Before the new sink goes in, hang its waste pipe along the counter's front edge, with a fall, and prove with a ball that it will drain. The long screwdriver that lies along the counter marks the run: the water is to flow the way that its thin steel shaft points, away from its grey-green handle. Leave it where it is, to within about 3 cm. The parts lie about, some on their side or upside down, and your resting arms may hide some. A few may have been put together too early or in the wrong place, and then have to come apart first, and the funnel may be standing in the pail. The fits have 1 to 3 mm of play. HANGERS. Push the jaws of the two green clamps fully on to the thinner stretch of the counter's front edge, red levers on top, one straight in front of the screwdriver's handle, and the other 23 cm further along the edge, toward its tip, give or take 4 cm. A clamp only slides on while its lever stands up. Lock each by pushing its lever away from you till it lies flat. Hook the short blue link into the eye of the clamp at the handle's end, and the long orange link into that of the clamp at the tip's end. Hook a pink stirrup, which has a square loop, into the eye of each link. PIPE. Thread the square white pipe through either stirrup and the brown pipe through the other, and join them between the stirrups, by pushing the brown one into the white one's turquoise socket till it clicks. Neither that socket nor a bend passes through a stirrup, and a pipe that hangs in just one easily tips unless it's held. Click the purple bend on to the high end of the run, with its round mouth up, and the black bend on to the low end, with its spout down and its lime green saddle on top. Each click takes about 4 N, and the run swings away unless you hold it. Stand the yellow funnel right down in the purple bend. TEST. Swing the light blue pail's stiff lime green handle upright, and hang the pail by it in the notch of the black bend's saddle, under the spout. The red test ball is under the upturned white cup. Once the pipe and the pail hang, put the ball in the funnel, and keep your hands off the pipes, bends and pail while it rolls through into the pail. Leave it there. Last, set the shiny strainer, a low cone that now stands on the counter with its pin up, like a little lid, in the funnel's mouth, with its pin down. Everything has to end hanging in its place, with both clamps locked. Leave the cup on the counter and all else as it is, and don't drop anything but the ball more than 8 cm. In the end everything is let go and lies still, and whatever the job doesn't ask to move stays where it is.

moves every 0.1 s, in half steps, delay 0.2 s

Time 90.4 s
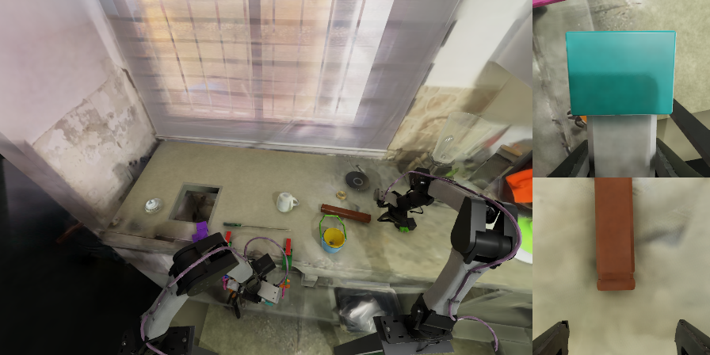C551 R613702372455587518531496595060 L492755308519598492467498405030

R486502497497498510500
R490498497499500508500 L498498498
R494498497 L496500496
R498498496 L496498496
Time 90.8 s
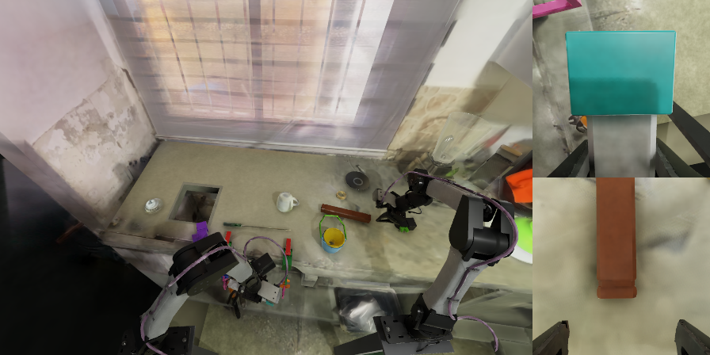C551 R612704372452586517530498595060 L492755308521597491466498406030

R498500496
hold
L502496502
L502496502
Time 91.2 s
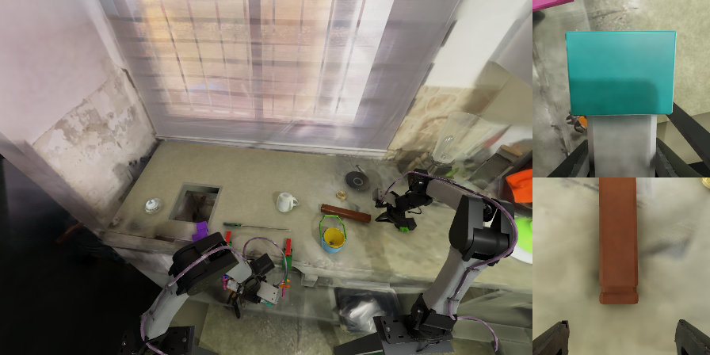C551 R611703372450585517530499595060 L491756307520597490466497406030

L502496502
L502496502
L502496502
L502496502
L502496502
L502496502
L502496502
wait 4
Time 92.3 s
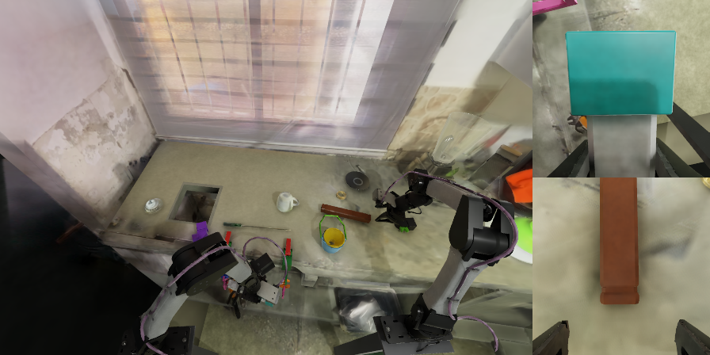C551 R611703372450585517530499595060 L492755307521597490466498406030

L496506500
L490512501
L490510501
L492510501
L496508500
L498508502
L496508500
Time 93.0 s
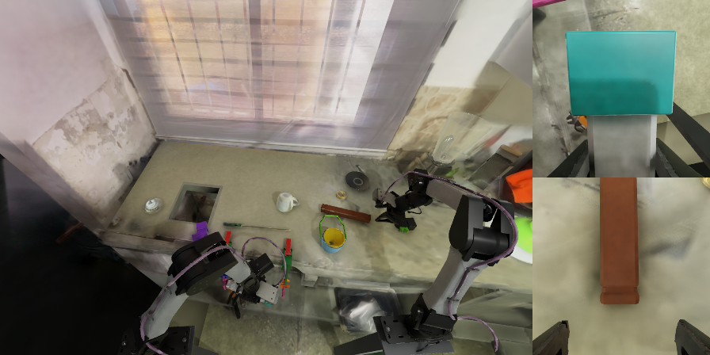C551 R611703372450585517530499595060 L491755307521597491467498406030

L496508500
L496508500
L496508498
L496508498
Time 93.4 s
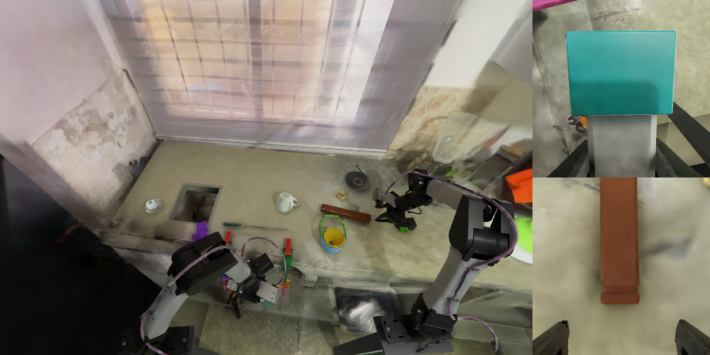C551 R611703372450585517530499595060 L491755308521597491466499406030

L496508496
L494508497
L496508496
L496506496
L498504498
hold
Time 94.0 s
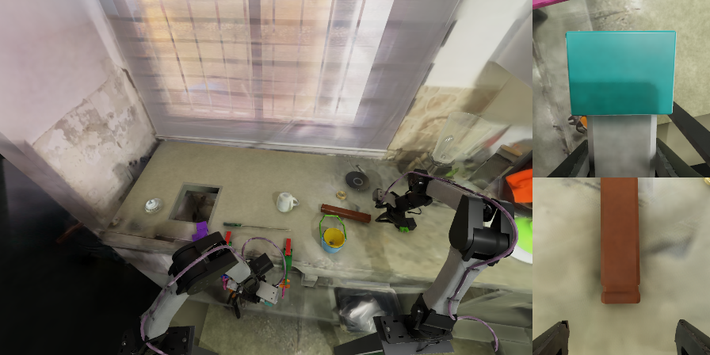C551 R611703372450585516530499595060 L491756308521597491466498406030

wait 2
L496498502
L490498503500502500490
L486498505
L484498503
L488498503
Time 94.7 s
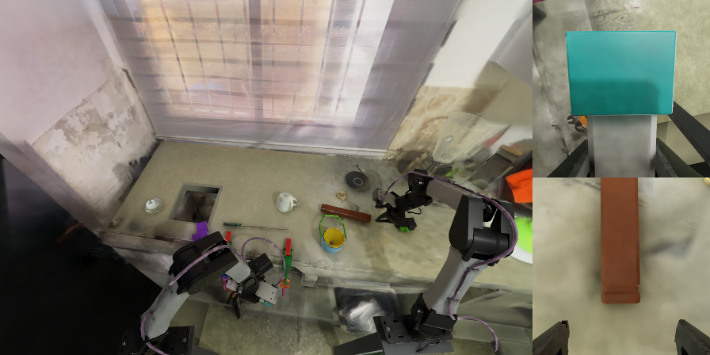C551 R611703372450585516530499595060 L490757308520597490466498406030

L490496503
L494492505
L494488505
L498484504
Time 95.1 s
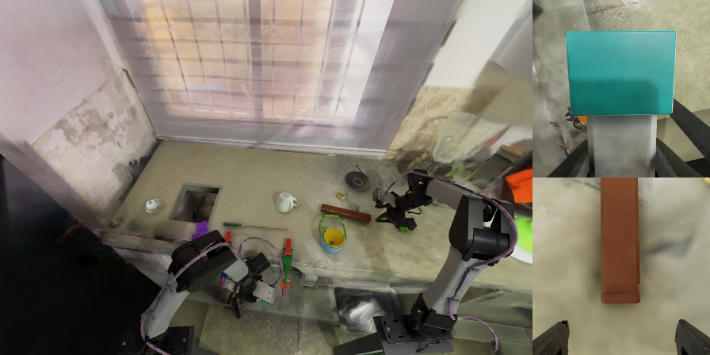C551 R611703372450585516530499595060 L487757308519598490466497406030

L498482504
L503478506
L503474508504502496490
L505472510503502494490
